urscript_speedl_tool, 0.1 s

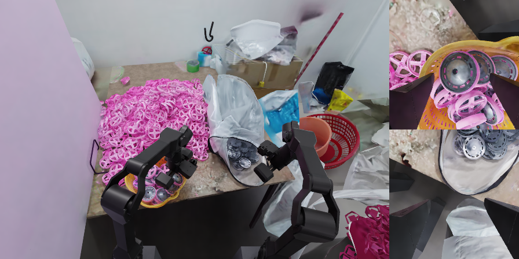R 304 684 429, -18 97 16, 79 4 61, 73. L -64 731 428, -1 100 1, -50 0 -87, 75. Camera 836, 2 72 69, 100 -2 0

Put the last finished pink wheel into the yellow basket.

speedl(in_tool([0.000, 0.000, 0.000, 0.00, 0.00, 0.00]), a=5) # right
rq_move(34) # right
speedl(in_tool([-0.006, -0.009, -0.124, -0.04, 0.00, 0.00]), a=5) # left
rq_move(34) # left
